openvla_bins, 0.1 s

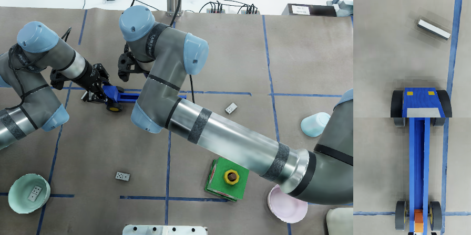R -40 -93 769, 15 35 93, 4 -94 35, 25. L -236 -84 812, 33 35 88, 3 -93 36, 47. Camera 807, 1 -35 -94

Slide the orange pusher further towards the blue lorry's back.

128 129 130 128 128 129 72 128 128 128 128 128 128 18
